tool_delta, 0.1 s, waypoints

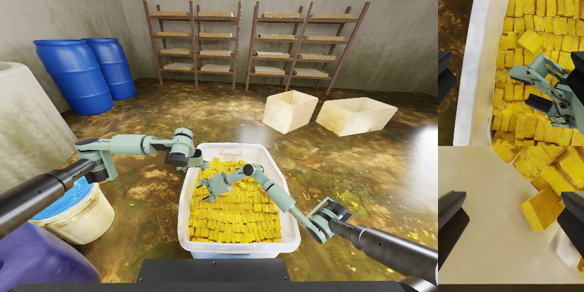R -86 714 496, -69 71 13, 47 58 -67, 62. L -112 553 521, -3 91 42, 100 -1 9, 74. Base. Camera 1027, 1 61 79, 100 -2 0

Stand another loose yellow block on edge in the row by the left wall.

R532491488499510423502 L500500500500500500502
